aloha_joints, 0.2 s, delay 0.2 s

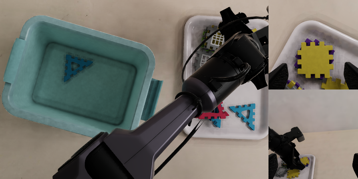R joints -3 -1 0 5 12 2, 188 -281 225, 99 11 -12, 9 -99 -12, 100. L joints -51 151 -133 -4 49 16, 403 -171 34, 28 -39 -88, -87 -48 -6, 75. Camera 264 103 729, 5 -6 -100, 3 -100 7
[-0.884, 2.628, -2.328, -0.065, 0.853, 0.285, 0.75, -0.055, -0.016, 0.002, 0.090, 0.206, 0.027, 1.00]

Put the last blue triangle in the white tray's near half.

[-0.835, 2.307, -1.916, -0.018, 0.764, 0.134, 0.76, -0.055, -0.016, 0.002, 0.090, 0.206, 0.027, 1.00]
